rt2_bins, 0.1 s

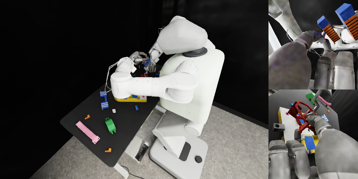R 351 -160 178, -29 95 -12, 15 17 97, 30, tips -46 -77 197, -45 -117 199, -24 -79 96, -4 -83 91, 16 -88 80. L 350 -123 382, -72 -64 -26, 67 -74 -5, 11, tips -40 84 193, -41 103 193, -25 76 100, -5 79 94, 14 83 85. Camera -22 656 935, 36 -57 -74, -84 -54 0

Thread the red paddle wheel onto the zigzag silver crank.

0 128 128 131 126 129 128 216 128 128 128 128 128 128 128 128 128 128 128 128 128 128 128 128 128 128 128 128 128 255 128 128 128 128 128 128 128 128 128 128 128 128 128 128 128
